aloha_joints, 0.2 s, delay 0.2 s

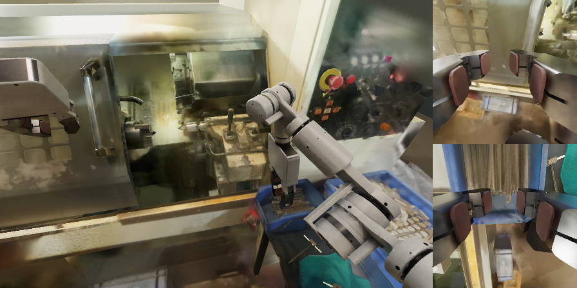R joints 165 -108 52 45 29 -121 -60, 576 -257 129, -3 -17 -99, -99 -14 5, 53. L joints -43 61 148 101 -92 -138 95, 506 408 505, 63 30 -72, 35 -93 -8, 44. Torso joints 314. Base. Camera 58 1 797, 80 0 -60, 0 -100 0
[-0.747, 1.059, 2.586, 1.771, -1.614, -2.404, 1.659, 0.43, 2.888, -1.881, 0.903, 0.778, 0.504, -2.106, -1.045, 0.52, 0.314, 0.000, 0.000, 0.000]

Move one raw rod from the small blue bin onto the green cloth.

[-0.747, 1.059, 2.586, 1.771, -1.614, -2.404, 1.659, 0.42, 2.888, -1.891, 0.937, 0.755, 0.490, -2.101, -1.055, 0.40, 0.314, 0.000, 0.000, 0.000]
